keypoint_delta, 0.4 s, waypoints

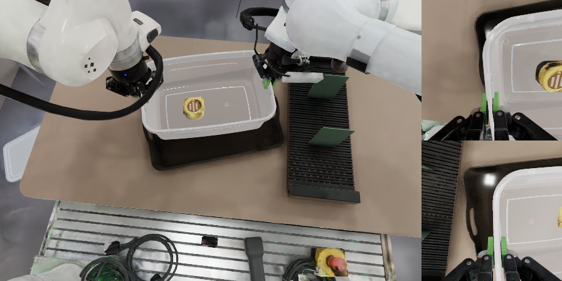R 146 591 389, -15 98 -16, -98 -17 -13, 9. L -174 594 349, 1 100 0, 99 -1 14, 10. Camera 889, -1 93 36, 100 1 0

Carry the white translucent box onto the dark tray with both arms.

R511518509492498496510501496 L513518489487500500507499501
